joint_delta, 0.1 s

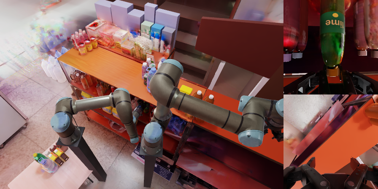R joints -22 -90 90 -106 -71 -39, 3 -901 754, 23 -36 -91, 93 37 9, 88. L joints 18 -2 84 -252 -40 -8, 525 -221 234, 93 -36 -12, 36 93 0, 30. Camera -480 -291 1541, 63 8 -77, 12 -99 0

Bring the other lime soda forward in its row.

L501508494499499501471
